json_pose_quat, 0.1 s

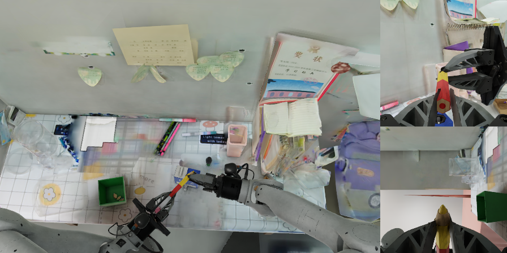R 352 -8 189, 21 98 0, 0 0 -100, 15. L 296 41 191, 77 -64 -1, -64 -77 -2, 14. Camera 66 -32 1227, 41 2 -91, 4 -100 -1
{"right": {"position": [0.352, -0.008, 0.189], "rotation": [0.703, -0.703, 0.077, -0.076], "gripper": 0.015}, "left": {"position": [0.296, 0.041, 0.191], "rotation": [0.234, 0.667, -0.250, 0.662], "gripper": 0.014}}

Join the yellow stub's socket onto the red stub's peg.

{"right": {"position": [0.347, -0.006, 0.189], "rotation": [0.704, -0.703, 0.077, -0.073], "gripper": 0.000}, "left": {"rotation": [0.235, 0.667, -0.250, 0.662], "gripper": 0.000}}
